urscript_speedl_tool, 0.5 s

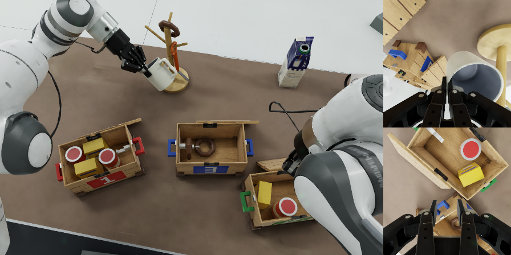R 245 624 228, -1 99 11, -65 7 -75, 34. L -155 722 575, 64 67 -38, 23 30 93, 5. Camera 880, -1 89 45, 100 1 0

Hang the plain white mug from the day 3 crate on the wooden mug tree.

speedl(in_tool([0.000, 0.000, 0.000, 0.00, 0.00, 0.00]), a=5) # right
rq_move(155) # right
speedl(in_tool([0.006, 0.010, 0.013, -0.07, -0.09, 0.07]), a=5) # left
rq_move(255) # left
